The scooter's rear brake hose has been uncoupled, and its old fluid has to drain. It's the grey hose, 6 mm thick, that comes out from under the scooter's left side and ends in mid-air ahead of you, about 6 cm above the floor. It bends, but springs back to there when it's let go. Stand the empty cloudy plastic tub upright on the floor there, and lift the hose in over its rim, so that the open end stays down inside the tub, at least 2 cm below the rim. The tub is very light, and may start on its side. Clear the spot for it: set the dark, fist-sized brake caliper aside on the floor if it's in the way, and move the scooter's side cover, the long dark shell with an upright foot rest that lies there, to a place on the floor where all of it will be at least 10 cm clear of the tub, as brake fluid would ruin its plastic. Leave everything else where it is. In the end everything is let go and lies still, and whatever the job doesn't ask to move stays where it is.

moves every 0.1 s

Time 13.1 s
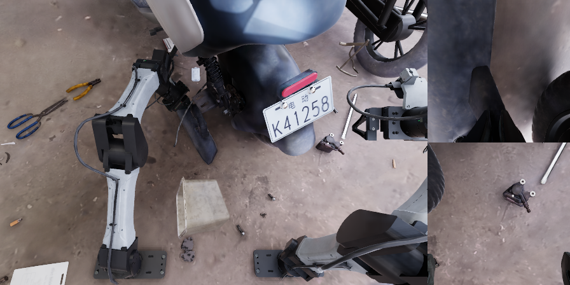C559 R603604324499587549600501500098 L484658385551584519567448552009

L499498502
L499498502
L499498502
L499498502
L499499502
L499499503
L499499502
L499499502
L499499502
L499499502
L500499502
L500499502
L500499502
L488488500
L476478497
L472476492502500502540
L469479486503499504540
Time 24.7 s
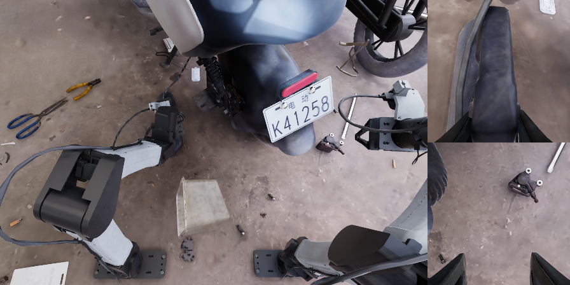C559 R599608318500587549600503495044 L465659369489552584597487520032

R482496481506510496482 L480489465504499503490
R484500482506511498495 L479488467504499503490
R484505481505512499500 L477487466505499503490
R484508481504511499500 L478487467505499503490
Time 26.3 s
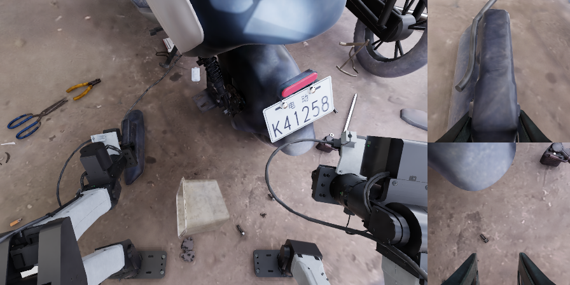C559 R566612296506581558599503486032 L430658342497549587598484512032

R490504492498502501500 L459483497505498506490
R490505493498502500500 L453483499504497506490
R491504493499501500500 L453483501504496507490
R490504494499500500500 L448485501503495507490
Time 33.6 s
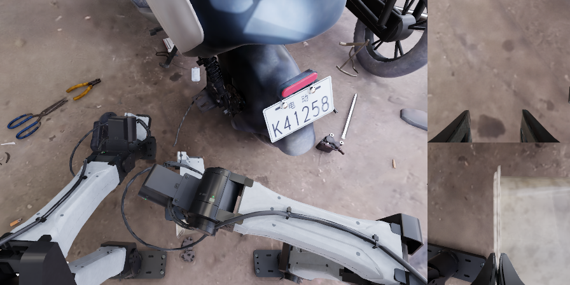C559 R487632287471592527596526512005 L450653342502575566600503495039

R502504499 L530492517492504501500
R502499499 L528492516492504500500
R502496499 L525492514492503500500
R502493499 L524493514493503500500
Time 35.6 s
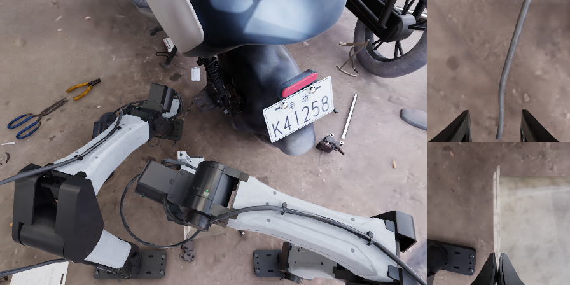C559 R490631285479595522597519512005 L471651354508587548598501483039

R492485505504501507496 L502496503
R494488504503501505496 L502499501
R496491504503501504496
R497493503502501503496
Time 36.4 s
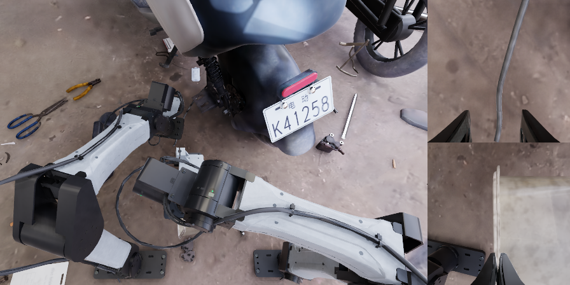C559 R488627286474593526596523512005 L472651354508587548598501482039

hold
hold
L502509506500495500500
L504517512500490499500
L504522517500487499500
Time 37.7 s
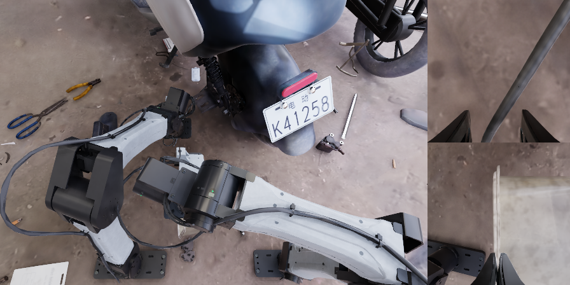C559 R488627286474593526597523512005 L475663360499589546600500503027

L498496507503498500460
L498496506503498500484
L499496506503498500495
L499497505503498500495
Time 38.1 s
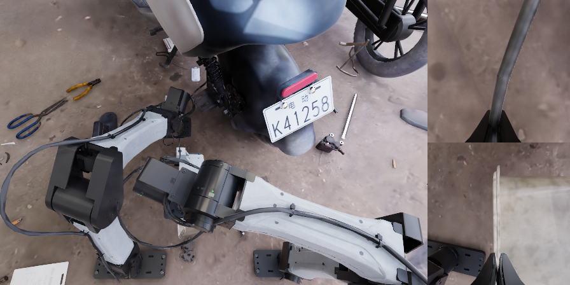C559 R488627286474593526597523512005 L475663361498588547600500504005

L499497504502499500495
R500497506502505505496 L499498503
R499493512505510511496 L499499502
R500490517508514515496 L498484502
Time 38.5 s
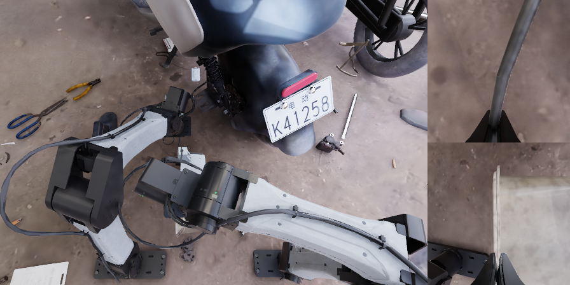C559 R488627287471591528596527509005 L475662362498587549600500504005

R500487520509517517496 L497470501
R498488518507514514496 L497470500
R496490520507515514496 L495466495
R497493521508516515496 L493462491
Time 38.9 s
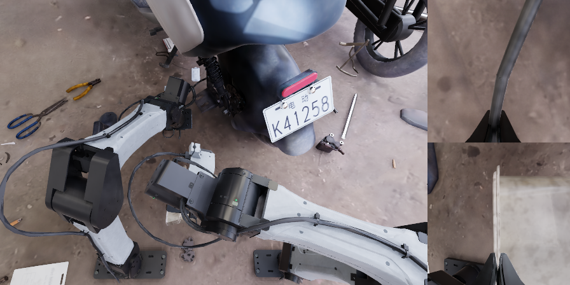C559 R487624291464585538592540499005 L475654365498587550600499504005

R499495518507514513496 L493464491
R499493518508515514496 L492457492
R497490520509516516496 L490454491
R497493518508513514496 L490460492
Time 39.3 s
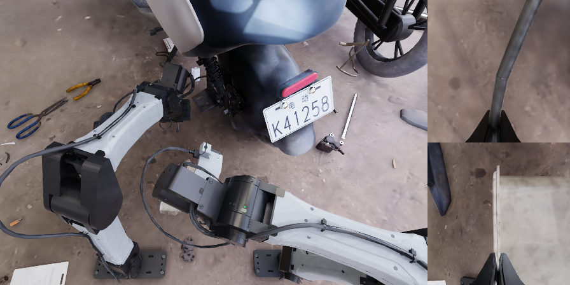C559 R488624294460578548586550490005 L475643365498587550600500505005

R497494519508515515496 L492472491
R497494521509517518496 L493486489
R497495522511519520496 L494492489
R497495523512520521496 L495490492
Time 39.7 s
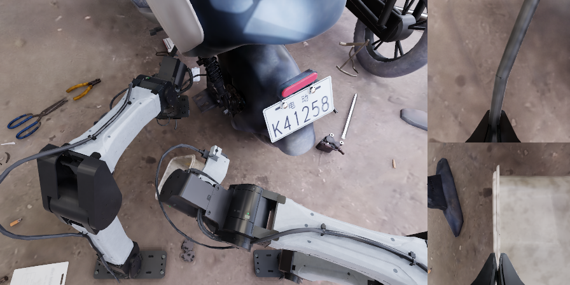C559 R489625299459569560577561482005 L474641364497588548600500505005

R494494523512520523496 L496489494
R493494523513520524496 L496489494
R493495522513520524496 L496489495
R494497521513520524496 L498491497
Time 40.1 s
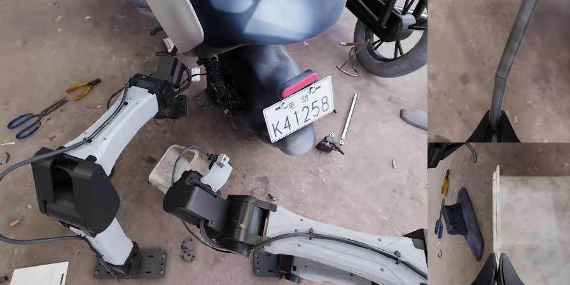C559 R487627304460555573561576477005 L473638363497587549600501505005

R495499521512520523496 L500496498
R495502521512520523496 L502501499
R494504521511519521496 L502502500
R494506519511518521496 L501502500
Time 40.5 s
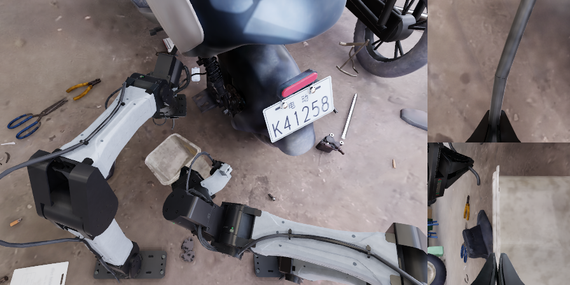C559 R486631309465540584542587476005 L473637363498587549600500504005

R495507518510517520496 L501502500
R496508516510517519496 L501502501
R496509516509516518496
R496510515509516518496
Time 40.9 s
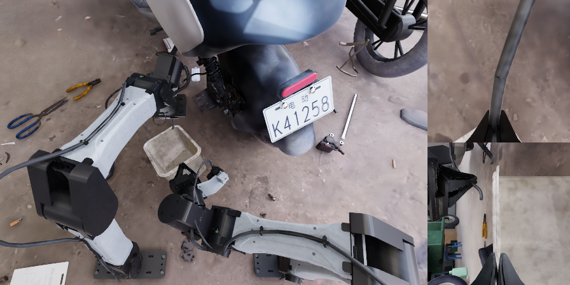C559 R484635313473528592525594478005 L473637363498587549600500504005

R497511514509515517496 L500502500
R498513514509515517496
R499514513509515516496
R499514514508514516496
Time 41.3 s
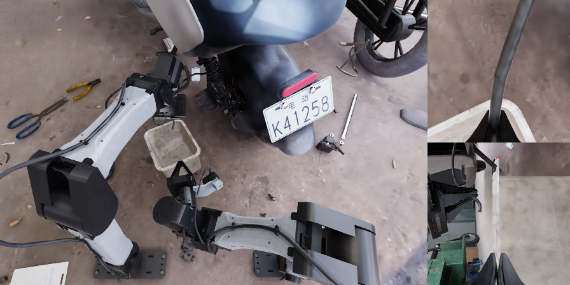C559 R482640317483518597508598483005 L473637363498587549600500504005

R499515515508514516496
R498516516508514516496
R497516519508514515496
R495516521508514515496
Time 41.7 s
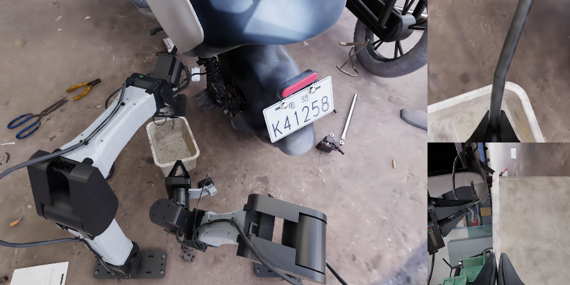C559 R480646321493509599492599490005 L473637363498587549600500504005

R497512527506511511496
R499508529505508508496
R500504527503506505496
R499503523502504503496
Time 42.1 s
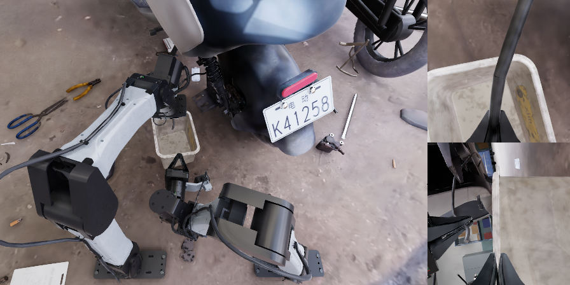C559 R480649329502505600482598496005 L473638363498587549600500504005

R496502518502502502496
R497503513
R497507511
R498509509
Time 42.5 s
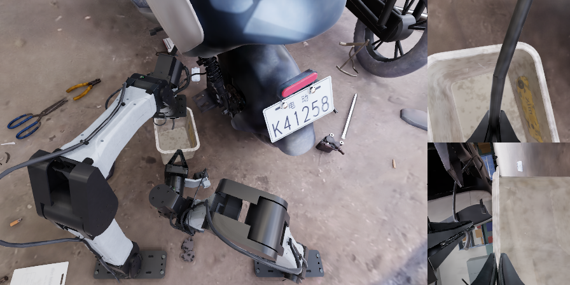C559 R479649332505504600480598497005 L473638363498587549600500504005

R497510509
R496511509
R495511509
R495511508
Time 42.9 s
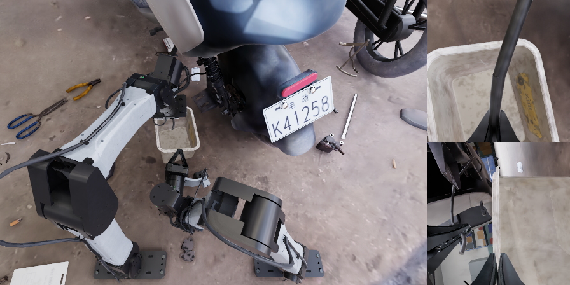C559 R479651333506503600479598499005 L473638363498587549600500504005

R496510507499497498496
R497509505499497497496
R497509505499497497496
R497509505499498497496
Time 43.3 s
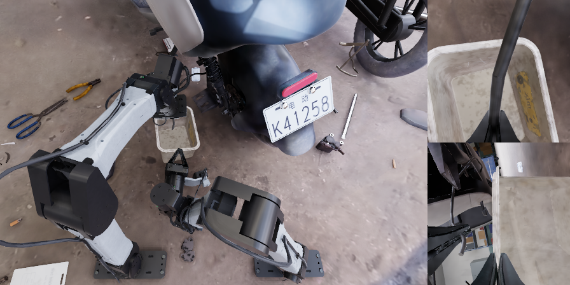C559 R479651333506502600478598499005 L473638363498587549600500504005

R497509505499498497496
R497509504499498496496
R498508502499498496496
R498508501498498496496
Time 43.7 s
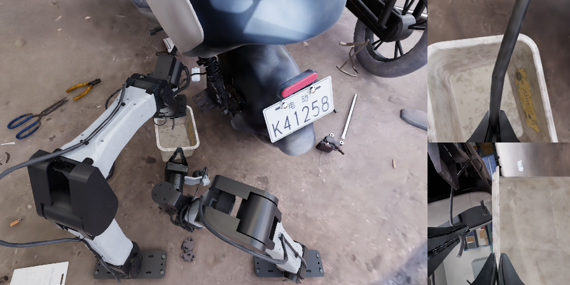C559 R479651335505502600477597499005 L473638363498587549600500504005

R499507500498498496496
R499507499498499496496
R499506499498499497496
R499506499498499497496
R500505499499499497496
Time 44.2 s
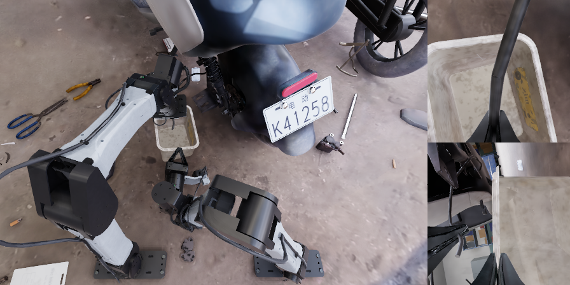C559 R479651335505502600478598499005 L473638363498587549600500504005

R500505499
R500505499
R500505499
R500505499
R501504499
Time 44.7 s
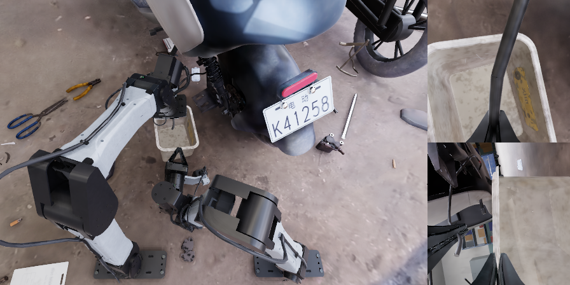C559 R478652335504502600479598499005 L473638363498587549600500504005

R501504500
R501504500
R501504500
R501504499
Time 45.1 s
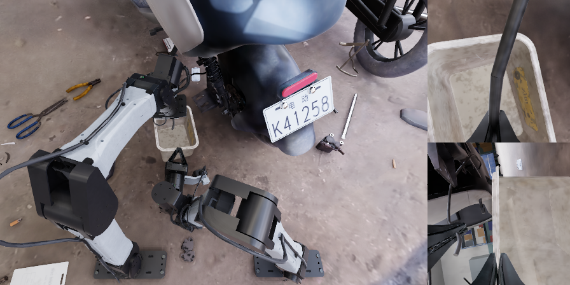C559 R478652335504502600479598499005 L473638363498587549600500504005

R501504499
R501503499
R502503500
R502503500
R502503500499500500526
R502503499499500500526
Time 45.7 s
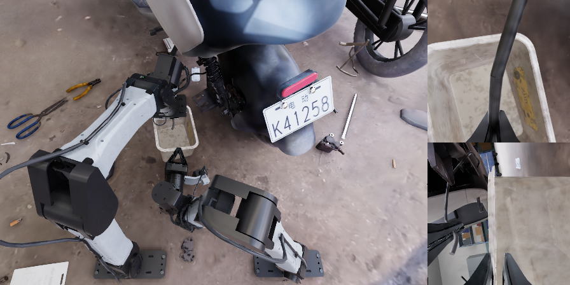C559 R478654335502504600482598497020 L473638363498587549600500504005

R502501499500501501518
R502492500502503504500
R503491501502503504500
R503492501502503503500
R502493501501503503500 L502515500
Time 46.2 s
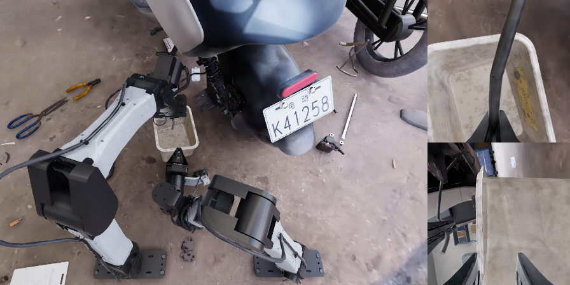C559 R478655334501504600483598496030 L473638363498587549600500504005

R502493500501502503500 L504530499
R502493501501502503500 L504529499
R501492488501502502500 L505529501
R499491474 L508529505504499499496
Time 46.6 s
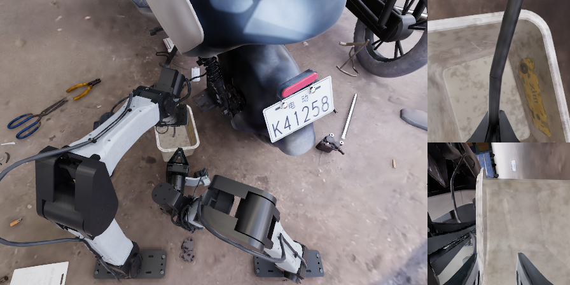C559 R479655334504504600483598496030 L473648361498588547600500504005

R500491477 L507525504
R507484472501500503540 L505525504
R515476472502500505540 L503524506
R527466475503500507531 L502525504
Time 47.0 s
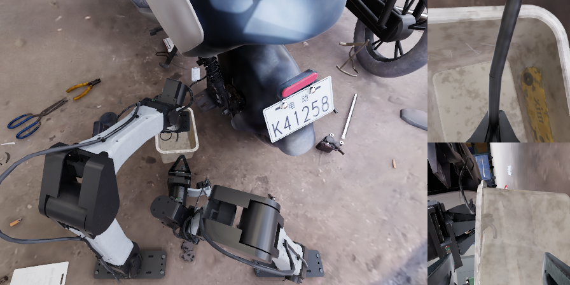C559 R482655325504506600488599495071 L474656361498587549600500504005

R531460480503500509510 L502525502
R525465489503500509505 L502516503
R526467491503500508500 L502509502
R528470491502499507500 L501505501
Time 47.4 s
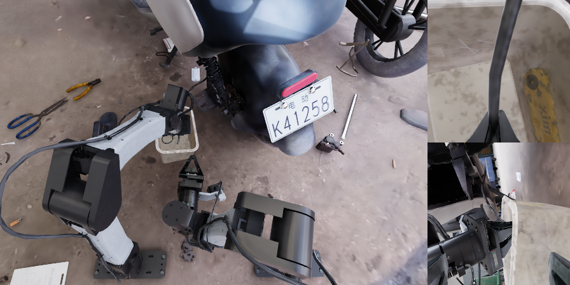C559 R492648320504505600486599496078 L474660362499587550600499504004

R522475492502499505500 L501506500499499501522
R510478496502499506500 L500506498498499501522
R500486499502499506500 L500506498498499501516
R499491500501499504500 L500506498
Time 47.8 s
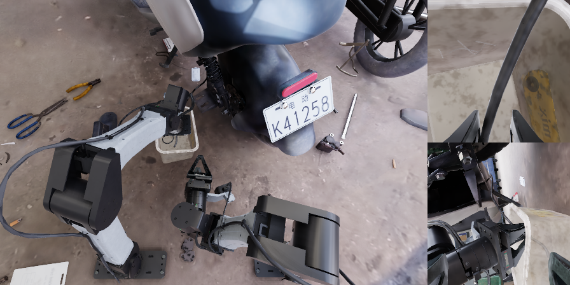C559 R496644319505504600485599496078 L474660363498587550600499505025

R499490500502499505500 L500504498
R499489500502499505500 L500502498
R499489500502499506500 L500489493
R499491500502499505500 L500477487
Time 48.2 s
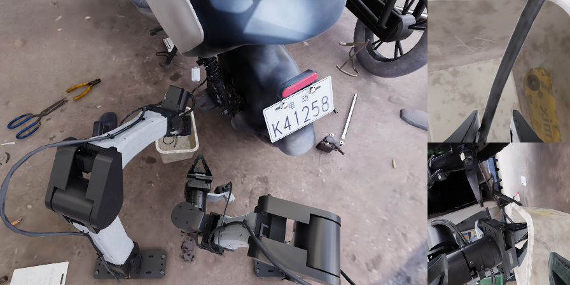C559 R496643319505504600483598497078 L474662362497588548600500505025

R499493500501499503500 L500466482
R499497500 L500453480
L496447478503500499540
L492451476503500499540
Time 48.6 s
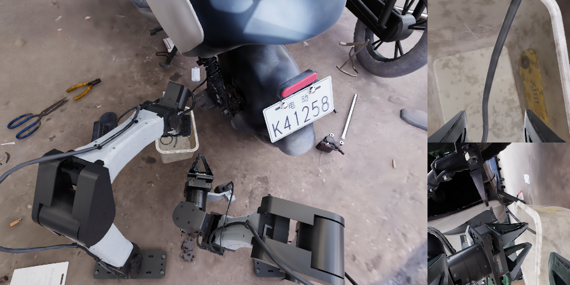C559 R496642319504503600480598498078 L475652356498588548600500505054

L490463476501500500534
L489474476500500500514
L489483477499500501507
L489488478
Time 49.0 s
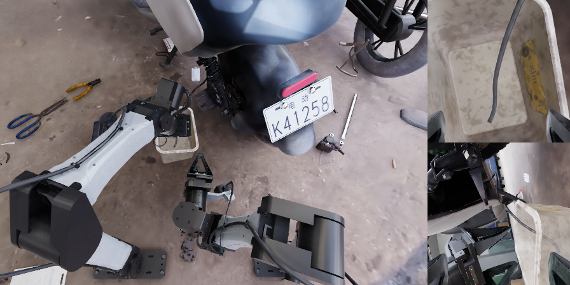C559 R496642319504503600480598498079 L473645350498587549600500505078

L489490481
L490490484
L491490486
L492490486
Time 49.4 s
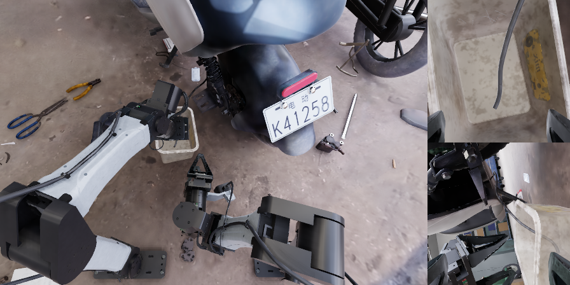C559 R496642319504503600481598498079 L471643347497587549600500505078

L491491486
L491491487
L492492489
L493493492
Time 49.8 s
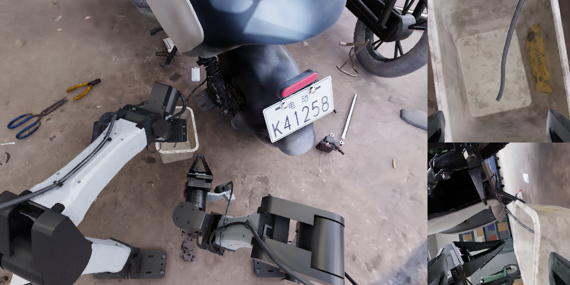C559 R496642319504503600481598497079 L471642345497587549600500505078

L494494494
L494495495
L494494495
L495495496
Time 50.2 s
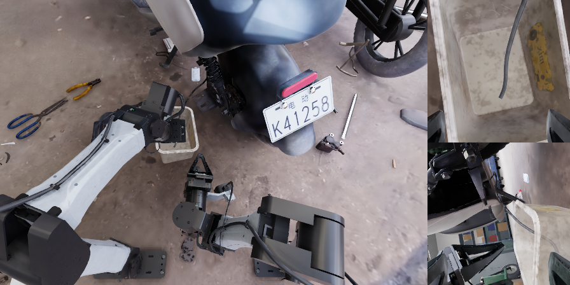C559 R496642319504503600481598497079 L469641344497587549600500505078

L497497497
hold
hold
hold
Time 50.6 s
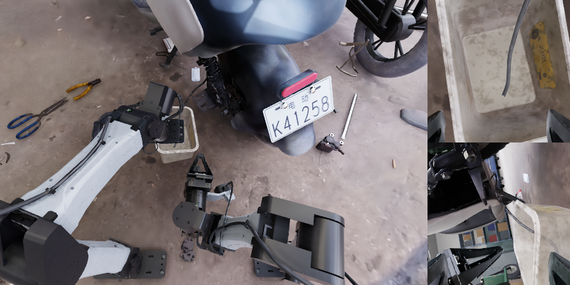C559 R496642319504503600481598497079 L469641343497587549600501505078

hold
hold
hold
hold
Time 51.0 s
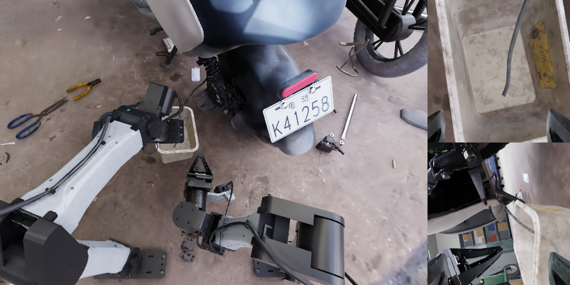C559 R496642319504503600481598497079 L469641343497587549600501504078

hold
hold
hold
hold
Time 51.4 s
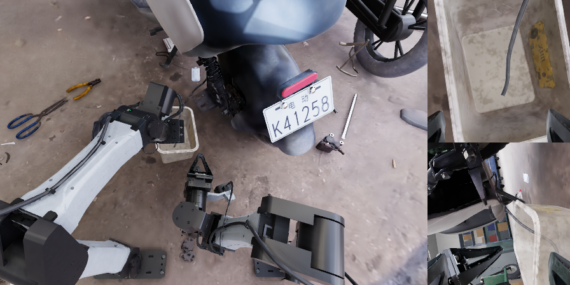C559 R496642319504503600481598497079 L469641343497587549600501504078

hold
hold
hold
hold
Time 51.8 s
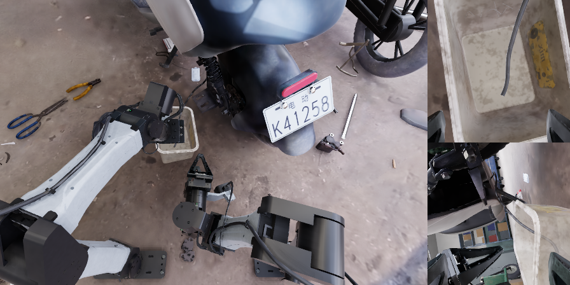C559 R496642319504503600481598497079 L469641343497587549600501504078

done
